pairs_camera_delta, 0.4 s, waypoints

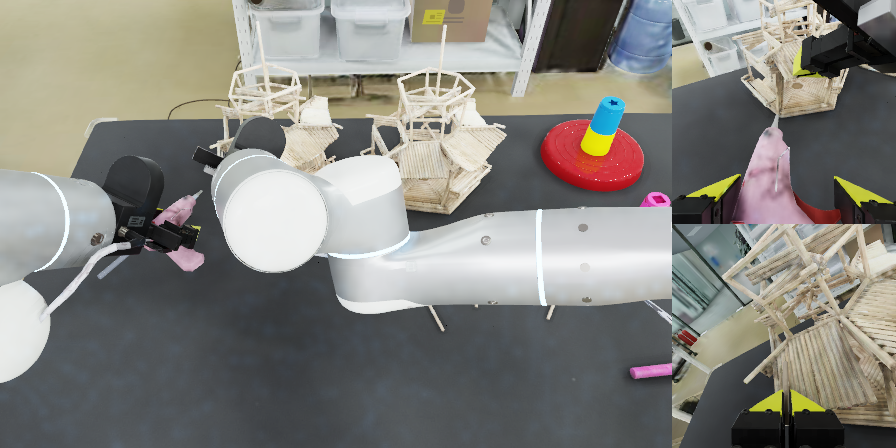R -160 -91 862, -29 -25 92, 85 38 37, 3. L -235 2 805, 29 1 96, 88 38 -27, 66. Camera 690, -2 -67 -74

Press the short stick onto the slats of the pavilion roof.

R: position x=+0 y=+0 z=+0 grip=-3 | L: position x=+16 y=+37 z=+35 rotation rx=-0.8 ry=-1.1 rz=-4.9 grip=-41
